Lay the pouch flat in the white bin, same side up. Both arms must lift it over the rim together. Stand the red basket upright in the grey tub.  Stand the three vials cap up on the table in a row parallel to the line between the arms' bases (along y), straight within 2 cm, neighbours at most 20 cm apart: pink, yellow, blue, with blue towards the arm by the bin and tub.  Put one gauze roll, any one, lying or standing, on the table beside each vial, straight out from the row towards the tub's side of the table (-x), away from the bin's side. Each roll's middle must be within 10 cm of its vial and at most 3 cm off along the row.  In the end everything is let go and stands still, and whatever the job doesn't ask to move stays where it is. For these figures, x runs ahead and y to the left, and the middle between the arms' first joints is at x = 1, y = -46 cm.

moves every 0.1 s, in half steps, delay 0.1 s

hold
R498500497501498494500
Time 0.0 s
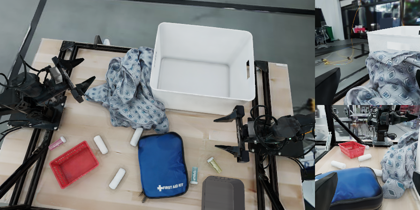C569 R550671289401510505505501600080 L440665348582495557557508418081

R496502493503496486500
R493502490504496481500
R491506487504494473500
R487508484505494468500
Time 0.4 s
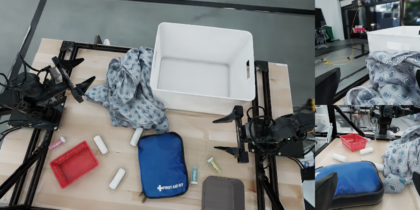C569 R549671288402520503502498600080 L440665348582495557557508418081

R484510484506492465500
R481512479505492461500
R478518478504492456500
R476524475505492453500
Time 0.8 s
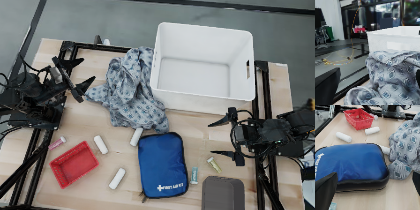C569 R546673285410544499496494600080 L440665348582495557557508418081

R474528476505494453500
R472532473502494453500
R472540476501496451500
R473542474501496454500
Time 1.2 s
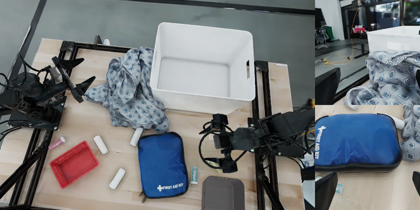C569 R540680280431573498490493599080 L440665348582495557557508418081

R477544477501498454500
R479546480502500456500
R481544482499500460500
R483544482500500464500
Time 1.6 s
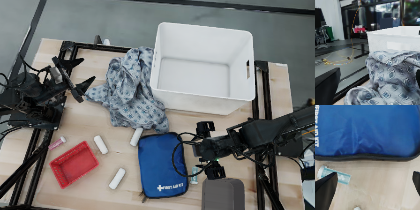C569 R536689275457590498487496599080 L440665348582495557557508418081

R488538486500500471500
R493534490501500476500
R494524492499500481500
R497514495499500488500
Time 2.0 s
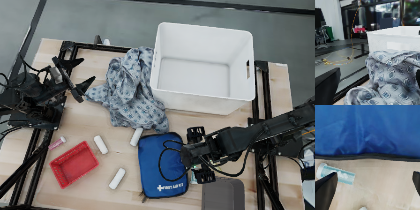C569 R533696273476597499486498599080 L440665348582495557557508418081

R499506498
hold
hold
hold
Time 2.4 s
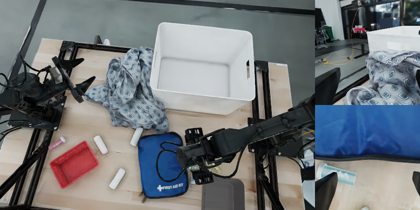C569 R533698272479598498486499599080 L440665348582495557557508418081

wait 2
L502500499
L504498495497502502500
L506498491494504506500
L513494487491508508500
L517494482489508512500
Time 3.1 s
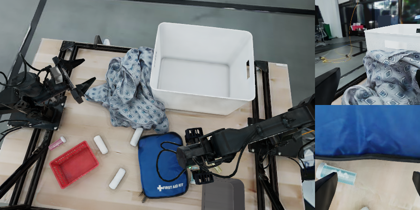C569 R533698272479598499487499599080 L441665347583499555555507417081

L521492477487510513500
L527492472487512516500
L532492469483512518500
L539492462483514521500
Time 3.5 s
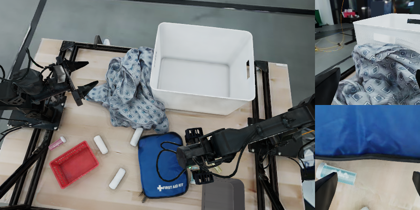C569 R533698272479598499487499599080 L445663342587512549548505413081

L543494457484512523500
L548498453486512526500
L554502445487512528500
L555506439487512528500
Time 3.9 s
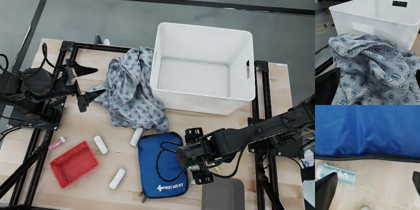C569 R533698272479598499487499599080 L454662333587532538540503408081

L559510430488512529500
L559518427491510530500
L559524420496508529500
L556534415498508530500
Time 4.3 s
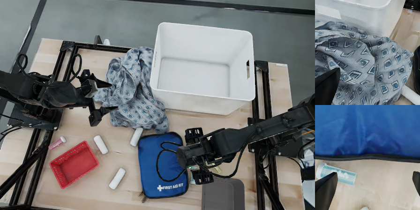C569 R533698272479598499487499599080 L466665319579553529531505405081

L553538410499508527500
L546546407500508529500
L539554407503506527500
L533556406504506524500
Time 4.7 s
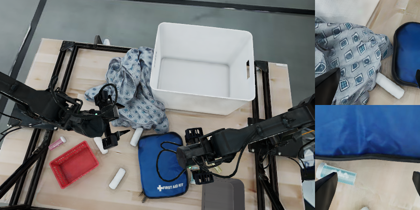C569 R533698272479598499487499599080 L475674301569568525525511404081

L525560408507504522500
L517560414508504519500
L510560421508504516500
L506558429508504516500
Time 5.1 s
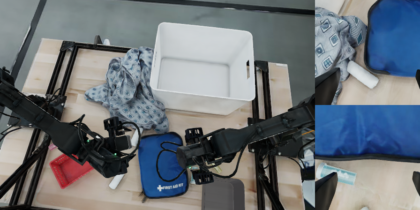C569 R533698272479598499487499599080 L479686283559576527519519404081

L502554438509504513500
L499546448507502510500
L498540461506502508500
L497528471503500505500
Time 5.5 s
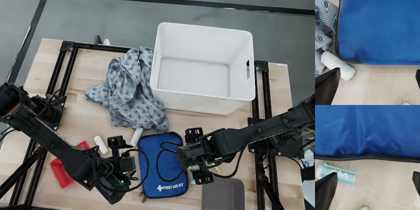C569 R533698272479598499487499599080 L480696272552580530515526405081

L498516482504500502500
L498506494
hold
hold
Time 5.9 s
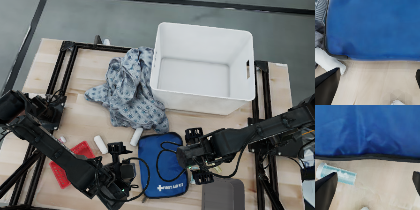C569 R533698272479598499487499599080 L479699269551580532514528405081

hold
hold
R502508499500500500492 L503510501500500500460
R500516500500500500492 L503518501500500500460
R503522501500500500487 L504524499500500500460
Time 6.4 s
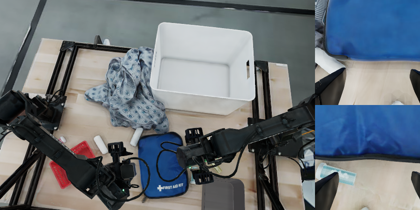C569 R533698272479598498487499599075 L479700269551580532515528405058

R503524501500500500491 L504524499500500500460
R502526499500500500495 L503526501500500500464
R502526499 L503528501501500502480
R503524501 L500530500
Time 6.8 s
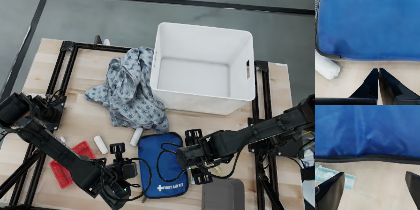C569 R533703272479598498486499599065 L480705269551580532515528405001

R502524499 L500530500
R500526500 L501530497
R500524500 L502530499
R494516499 L506520501
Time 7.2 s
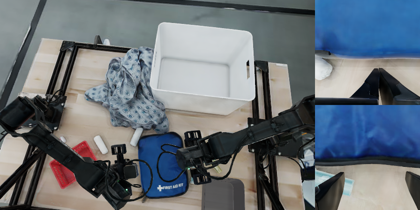C569 R533708272479598498486499599064 L480710269551580532515529405000

R489510498 L511512502
R484504498 L517504501
R480502499 L520500501
R481500496 L520498501
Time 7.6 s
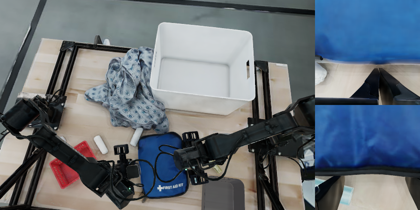C569 R531710272479598499487499599064 L482713270551580532515529405000

R479500497 L520500501
R479498497 L521498503
R479498497 L523498502
R481494496 L518494502
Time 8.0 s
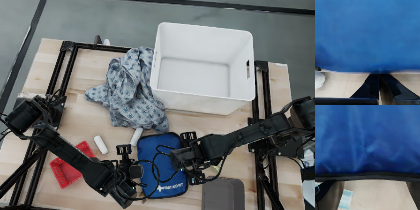C569 R530710272483599499487499599064 L483713270548581532512530405000

R483492497 L514492503
R486484497 L514482503
R484476498497500507500 L514472503
R483472497498500508500 L512466504499498496500
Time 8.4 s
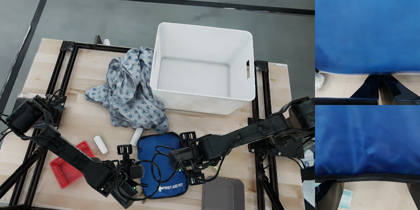C569 R530710272485599499487499599064 L484714270547582532512530405000

R483468497498500508500 L513462501501500494500
R483466497498500508500 L514460503503500493500
R486464497498500508500 L514462503501498494500
R486464497498500508500 L514460503501498494500
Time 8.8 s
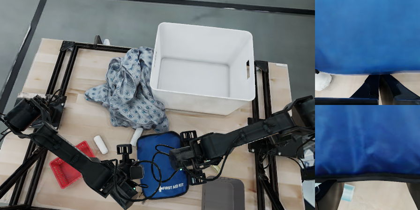C569 R530706272484599499487499599064 L484709269547582532510531406000

R484462498498500508500 L512460504501498494500
R484462498499500510500 L514460507503498493500
R486462500499500510500 L516460506503498493500
R484474498498500508500 L515470504500498493500
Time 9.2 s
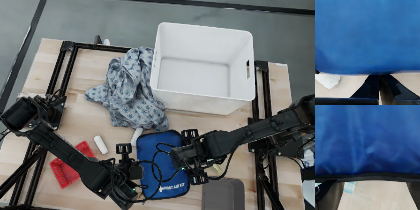C569 R530700272483598499487499599064 L484704270547582533510533406000

R484484498497500507500 L515480504500498493500
R486490497499500506500 L513486506500498493500
R486490497500500507500 L514486503498498494500
R486490497499500506500 L514488503498498494500
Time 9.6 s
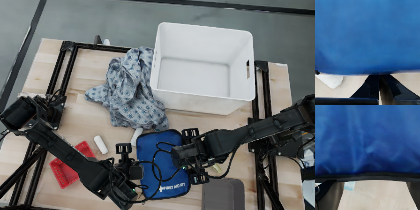C569 R531699272482598499487499599064 L484703270547582533510533406000

R486490497499500506500 L515486504500498493500
R484490498500500507500 L513486506500496493500
R484490498500500507500 L512486504498496494500
R483490497497500507500 L515486504498498494500
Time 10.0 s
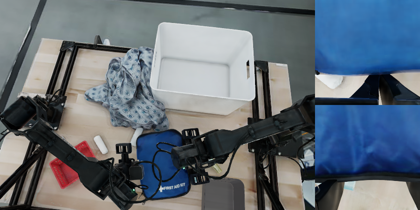C569 R531699272482598499487499599064 L484702269547582533509533406000

R486490497497500507500 L515486504500498493500
R486490497499500506500 L513488506499498496500
R484490498500500507500 L512486504499498496500
R483490497498500508500 L515486504500496493500
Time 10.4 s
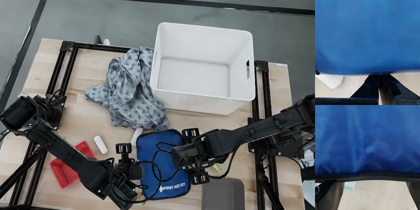C569 R531699272482598499487499599064 L484702270547582533509533406000

R485492496499500506500 L514488503500496493500
R486492497 L514488503498498494500
R484488498500500507500 L515486504498498494500
R484490498498500508500 L513488506500498493500
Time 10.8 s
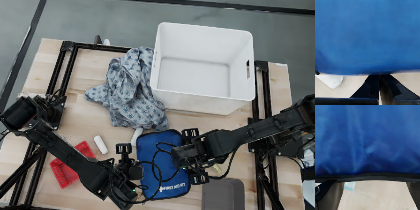C569 R530699272482598499487499599064 L484703269547582534509533406000

R486492497499500506500 L513486506500498493500
R486490497499500506500 L513486506498498494500
R483488497499500506500 L515484504498496494500
R483490497497500507500 L513486506498496494500
